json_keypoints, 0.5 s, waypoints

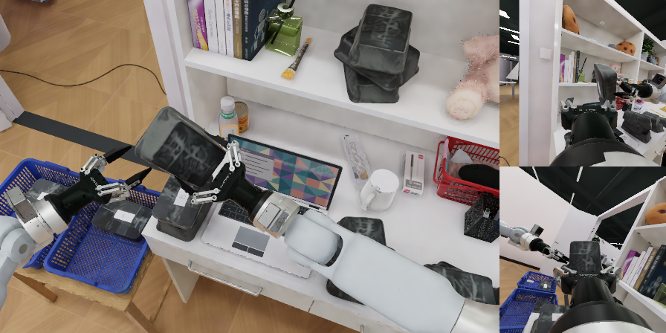R 502 190 373, 37 93 8, 81 -36 46, 101. L 488 304 331, 84 -54 2, -54 -84 8, 81. Camera 87 -55 1003, 55 16 -82, 27 -96 0
{"right": {"points": [457.4, 79.0, 363.0, 452.7, 212.1, 345.3, 550.6, 168.1, 400.6]}, "left": {"points": [387.6, 369.1, 329.3, 460.8, 261.7, 335.3, 515.7, 346.0, 327.4]}}

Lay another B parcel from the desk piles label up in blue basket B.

{"right": {"points": [457.4, 79.0, 363.2, 469.5, 204.6, 355.0, 534.0, 175.5, 391.4]}, "left": {"points": [356.8, 309.0, 367.5, 429.3, 201.3, 379.4, 483.2, 282.3, 350.4]}}
